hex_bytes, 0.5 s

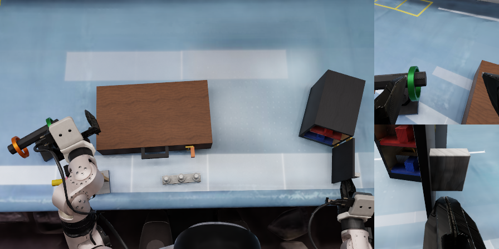R 394 887 107, 10 26 96, 99 0 -11, 0. L -269 784 220, -42 47 78, 88 0 48, 83. Camera 940, 0 96 27, 100 0 0

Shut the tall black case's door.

86254396499B7FA785FFF800800800800800800000
